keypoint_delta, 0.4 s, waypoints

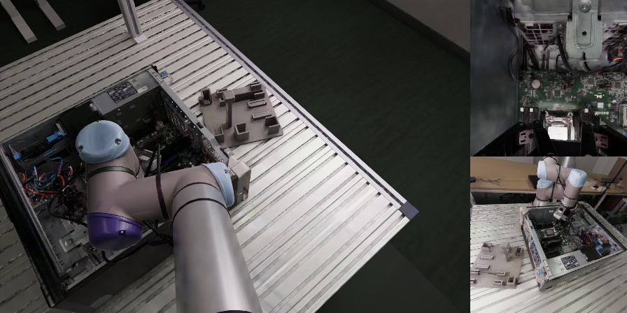R -208 745 272, 0 100 -1, -62 0 78, 46. Camera 824, 1 87 49, 100 -1 0

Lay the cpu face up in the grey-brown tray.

R545510535504499496496499506
